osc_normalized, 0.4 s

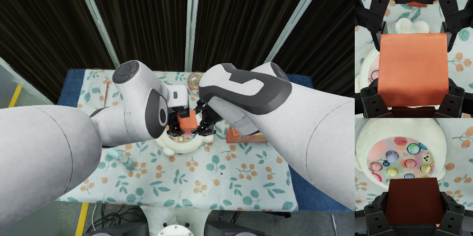R 427 -77 159, 0 54 -84, -100 -1 0, 60. L 427 -27 156, 2 -37 -93, -100 -2 -1, 62. Camera 146 -23 824, 41 1 -91, 0 -100 -1

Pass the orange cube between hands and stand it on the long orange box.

[-0.001, 0.002, 0.000, -0.002, -0.001, 0.004, 0.53, -0.004, -0.002, 0.001, -0.004, 0.016, -0.007, -0.99]
